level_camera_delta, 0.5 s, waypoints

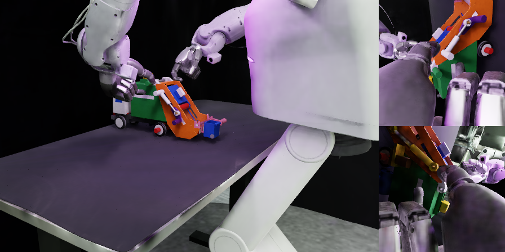R -12 156 1256, 3 53 -85, 76 -56 -33, 34, tips -41 -73 200, -37 -114 198, -18 -75 99, 1 -78 91, 19 -87 80. L -121 156 1001, 77 44 45, -62 67 40, 36, tips -46 73 198, -44 118 199, -17 75 101, 3 76 93, 21 82 84. Camera 338, 0 26 97, 100 0 0

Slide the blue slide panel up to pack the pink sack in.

done
